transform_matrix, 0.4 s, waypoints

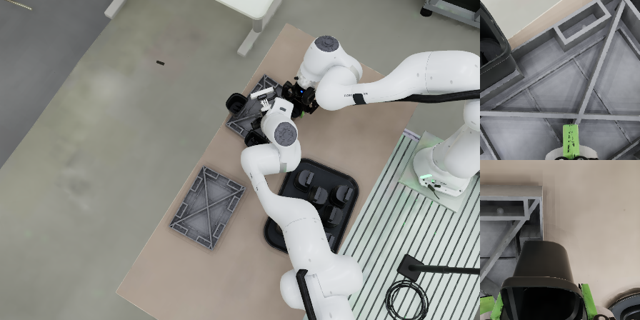R 564 -260 84, 3 30 -95, -100 9 0, 62. L 649 -196 41, 35 -34 -87, -58 -81 8, 1. Camera 465 289 1528, 11 -19 -97, -86 -51 0
right matrix: -0.082 -0.996 0.028 0.564 -0.951 0.087 0.296 -0.260 -0.297 -0.002 -0.955 0.084; gripper: 0.062
left matrix: 0.734 -0.580 0.352 0.649 -0.480 -0.811 -0.336 -0.196 0.480 0.078 -0.874 0.041; gripper: 0.001

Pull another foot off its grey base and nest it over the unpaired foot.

right matrix: -0.090 -0.995 0.031 0.564 -0.949 0.095 0.301 -0.260 -0.303 -0.003 -0.953 0.116; gripper: 0.022
left matrix: 0.743 -0.577 0.338 0.646 -0.483 -0.813 -0.326 -0.193 0.463 0.079 -0.883 0.028; gripper: 0.000
